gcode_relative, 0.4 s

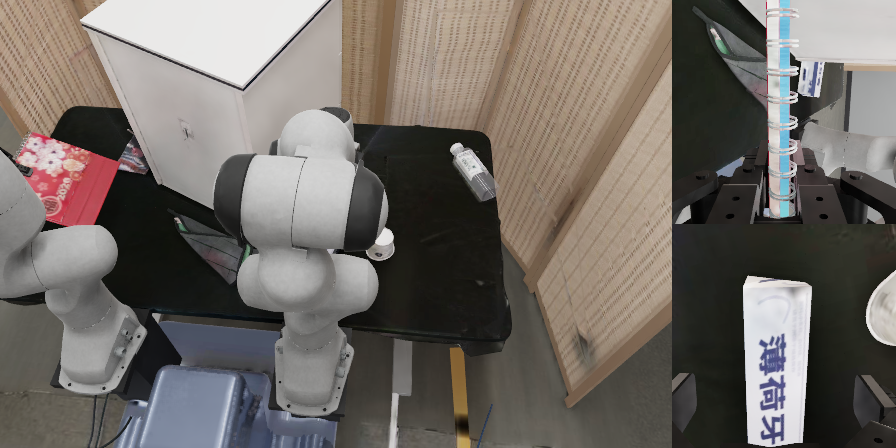R 312 -266 141, 0 0 -100, -30 -95 0, 85. L 256 441 284, 0 -89 -46, 0 -46 89, 9. Camera -442 -343 1200, 56 5 -83, 9 -100 0

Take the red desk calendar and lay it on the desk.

T1 G91 G1 X-0.5 Y-0.3 Z-15.0 A-0.1 B0.0 C0.1 S84.9
T2 G91 G1 X-5.9 Y-7.2 Z-95.3 A6.6 B-0.1 C-0.2 S0.0
